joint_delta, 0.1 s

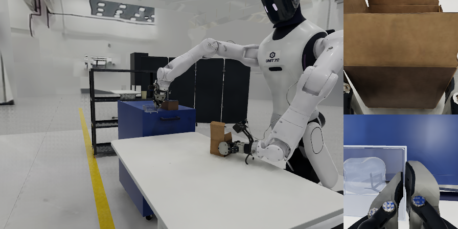R joints 29 -59 -83 -49 138 46 -7, 516 -589 179, 8 -44 -89, -99 2 -11, 2. L joints 15 -79 59 -55 4 -4 63, 408 -24 48, 36 -93 -10, -93 -36 0, 93. Camera 1152 790 377, -48 -86 -16, -88 48 1

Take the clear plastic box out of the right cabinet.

R500500500500500500500498 L498502502496501501497484
